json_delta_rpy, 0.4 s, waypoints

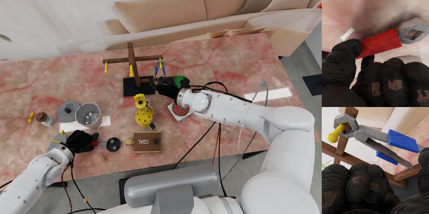R 573 -114 155, 94 -6 -35, -7 -100 -2, 68, tips -13 -105 206, -9 -192 204, 8 -122 130, 21 -121 123, 31 -118 111. L 343 248 16, -12 -48 -87, 98 -21 -2, 16, tips -2 126 186, -6 161 189, -1 122 125, 9 123 120, 18 125 100. Camera 78 -32 914, 40 -7 -91, -17 -99 0

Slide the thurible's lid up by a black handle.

{"right": {"position": {"x": -25.4, "y": 0.7, "z": -0.4}, "rotation": {"roll": -0.2, "pitch": -0.2, "yaw": 0.0}, "grip": 0.73, "thumb": {"thumb_x": 0.7, "thumb_y": -0.6, "thumb_z": -0.1}, "index": {"index_x": 0.6, "index_y": 0.7, "index_z": 0.0}, "little": {"little_x": 0.1, "little_y": 0.0, "little_z": 0.1}}, "left": {"position": {"x": 0.1, "y": -0.1, "z": 0.1}, "grip": 0.00, "thumb": {"thumb_x": -0.7, "thumb_y": 0.1, "thumb_z": 0.1}, "ring": {"ring_x": 0.1, "ring_y": 0.0, "ring_z": 0.1}, "little": {"little_x": 0.0, "little_y": 0.0, "little_z": 0.1}}}
